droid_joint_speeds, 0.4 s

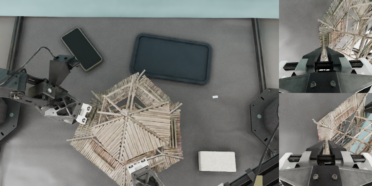R joints 37 29 -9 -32 79 17, -169 -28 137, 47 23 -85, 76 37 53, 10. L joints 1 -18 45 -16 35 -61, -29 138 135, -15 -47 -87, -26 -83 49, 11. Camera -149 -18 803, 28 0 -96, 3 -100 0

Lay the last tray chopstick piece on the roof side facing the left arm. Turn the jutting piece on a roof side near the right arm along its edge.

[0.05, -0.05, -0.14, 0.02, 0.18, -0.07, 0.85, 0.03, -0.19, -0.07, 0.06, 0.27, -0.06, 0.84]
